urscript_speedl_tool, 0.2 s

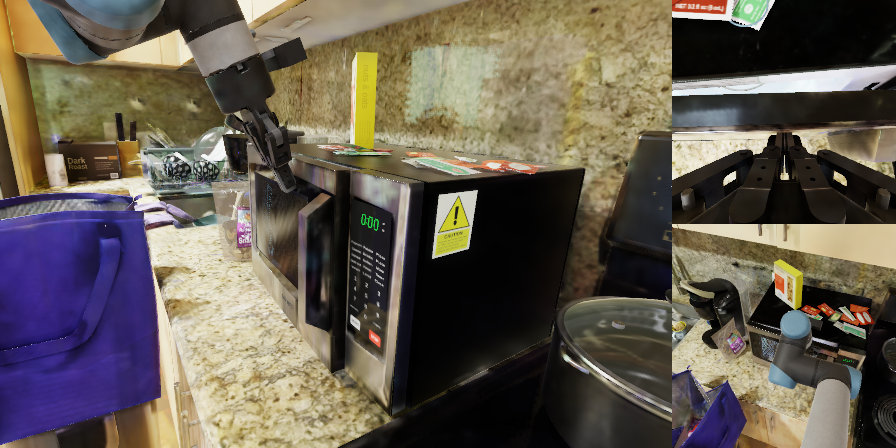R -69 85 520, 38 91 19, 44 0 -90, 1. Camera 349, 1 28 96, 100 -3 0

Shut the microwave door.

speedl(in_tool([0.011, 0.001, 0.004, 0.00, 0.00, 0.00]), a=5)
rq_move(254)
